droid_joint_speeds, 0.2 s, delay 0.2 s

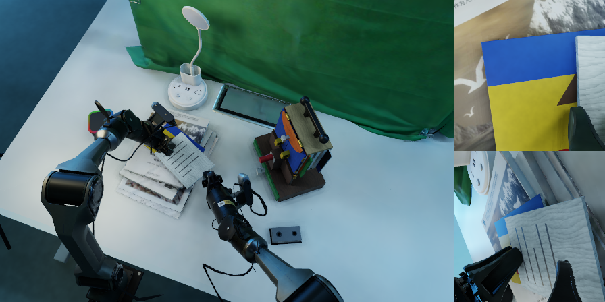R joints 59 119 -73 65 -14 36, 330 145 80, 60 56 -58, -45 -36 -82, 48. L joints 10 107 -70 -30 45 60, 409 313 59, 31 -30 -90, -46 -88 13, 21. Camera 31 -19 1020, 39 15 -91, 35 -94 0

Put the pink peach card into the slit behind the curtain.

[0.00, 0.00, 0.00, 0.01, 0.00, -0.01, 0.52, 0.00, 0.00, 0.00, 0.00, 0.00, 0.00, 0.80]
